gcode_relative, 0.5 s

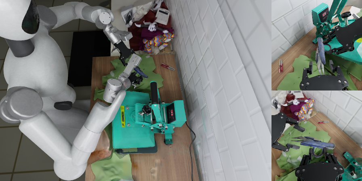R 452 -7 271, 46 64 -61, 81 -59 -1, 35. L 432 69 284, 52 -58 -62, -74 -67 0, 51. Camera 401 -495 1054, 4 45 -89, 100 -9 0

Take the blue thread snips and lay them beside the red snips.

T1 G91 G1 X0.2 Y0.2 Z0.4 A0.1 B0.0 C0.0 S22.0
T2 G91 G1 X12.9 Y-6.0 Z-14.5 A-0.2 B-0.1 C0.5 S18.8
